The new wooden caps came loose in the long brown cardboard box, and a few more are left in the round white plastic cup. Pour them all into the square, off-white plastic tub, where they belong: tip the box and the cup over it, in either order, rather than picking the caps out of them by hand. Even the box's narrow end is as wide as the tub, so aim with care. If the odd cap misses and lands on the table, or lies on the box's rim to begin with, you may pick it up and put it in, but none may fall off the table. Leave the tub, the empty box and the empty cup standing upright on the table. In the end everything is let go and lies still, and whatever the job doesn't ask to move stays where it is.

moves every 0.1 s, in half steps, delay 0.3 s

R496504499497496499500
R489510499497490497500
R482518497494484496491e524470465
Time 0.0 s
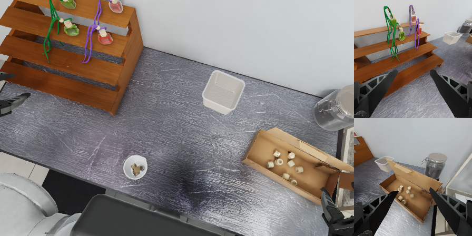C572 R602665258491556582600501510082e540647169 L390662328560557557568502427083e388632221

R480522496492482496491e531460454
R478528492489480497488
R479526494491480497492
R480524496492480494489e537464471
R480524498490480495493e546454466
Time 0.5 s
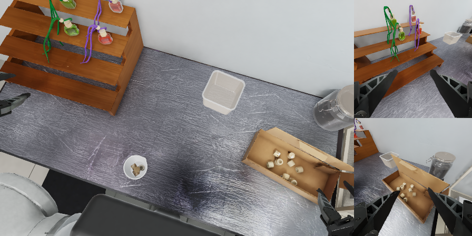C572 R599667258484560579598498521073e545643163 L390662328560557557568502427083e388632221

R479528494488476496489
R480526496490476495492
R480524498490476495488e550460485
R481524500490476495491e558450485
R488520496492486496495
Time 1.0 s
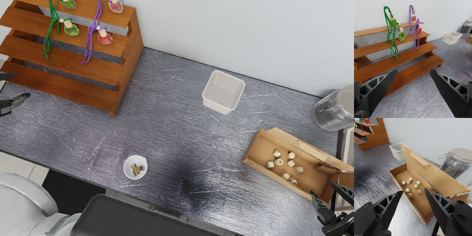C572 R594673258473566570592496539056e554635158 L390662328560557557568502427083e388632221

R488518496492486496491
R487518500492480496491
R489516499492482496495e546464499
R492516501492484496490e546458499
R489518497490482495490
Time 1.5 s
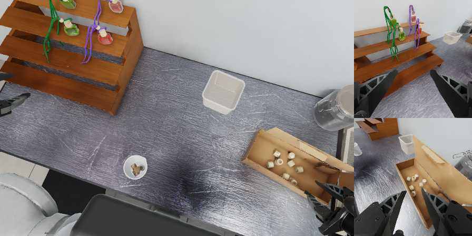C572 R591677258465572560584495555041e564628157 L390662328560557557568502427083e388632221

R489518499492482496494
R494512500495488497500
R496510501495488497500e532472508
R496510501494486496500e539466510
R495514497492486496500
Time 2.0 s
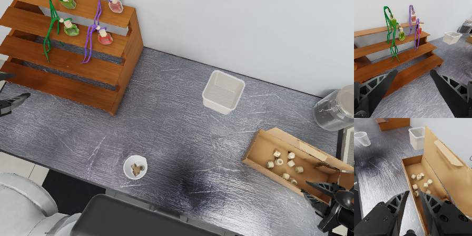C572 R588681259460577550574496567029e574621159 L390662328560557557568502427083e388632221

R493514498493486498500
R494510502495488497500
R497508503497490497500
R498508501497488497500e528476514
R498508501495488497500e531470517
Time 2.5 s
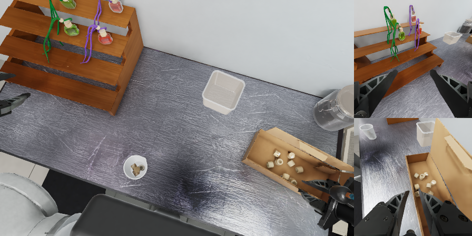C572 R587683259457580541566497575029e582616162 L390662328560557557568502427083e388632221

R497510499493488498500
R496512499495490497500
R499510503495490497500
R499506503497492499500
R501504502499494498500
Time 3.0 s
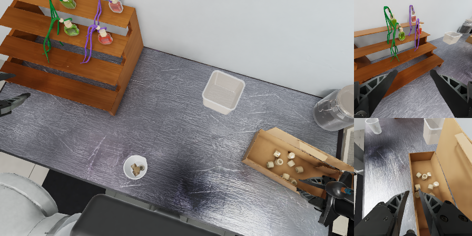C572 R586685260455583534558499581029e588611166 L390662328560557557568502427083e388632221

R499506503497494499500
R499508504497492497500e521478518
R499506504497494499500e520478516
R499506498
R501504497
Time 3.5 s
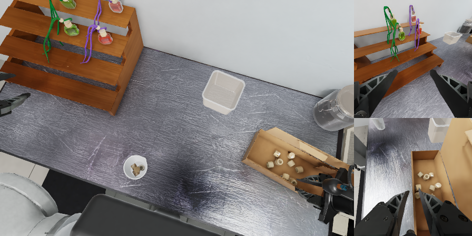C572 R586686261454584529552499585029e591609169 L390662328560557557568502427083e388632221

hold
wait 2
R494508502500500500494
R489514504500500500494
R487518504500498500495
R485516507
